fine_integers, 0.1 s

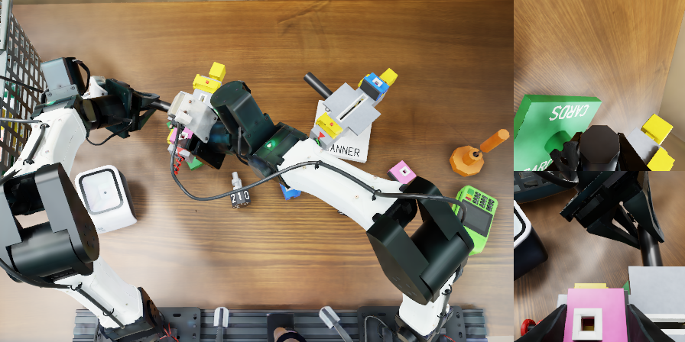R 346 175 149, 29 77 -56, 94 -34 1, 40. L 440 259 97, 51 -55 -67, 66 -25 71, 20. Camera 30 32 906, 30 1 -95, 0 -100 -1
34569,17479,14899,-19561,-13725,-10386,3967,43973,25875,9663,19860,11794,2162,2007

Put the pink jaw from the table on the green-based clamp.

34983,18648,14704,-19686,-13676,-10450,2932,43976,25874,9663,19878,11792,2175,1392
